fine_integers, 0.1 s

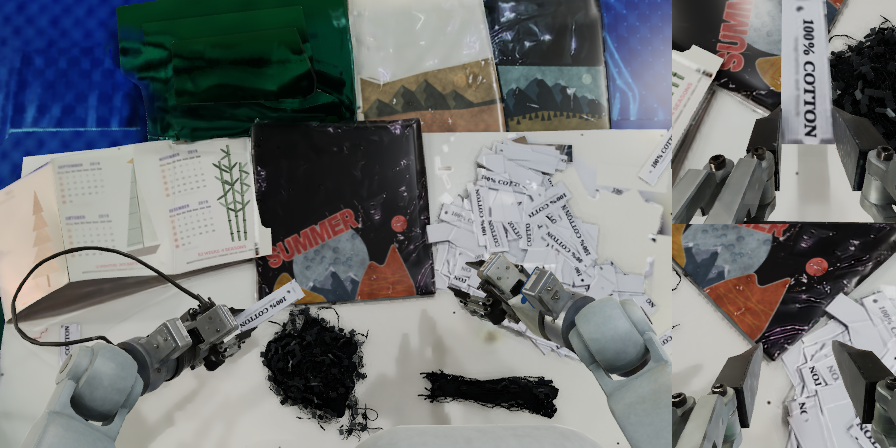R 349 -125 103, 40 52 -76, 79 -62 -1, 47. L 284 206 102, 36 -54 -76, -84 -54 -2, 30. Camera 102 71 1408, 25 0 -97, -1 -100 0
34883,-12541,10305,-24159,-11712,-8933,4725,28423,20585,10176,23546,-12931,8761,2972

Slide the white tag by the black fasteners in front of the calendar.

37347,-15061,9459,-25559,-9240,-9839,4790,26083,25675,9623,25390,-10168,9219,2572
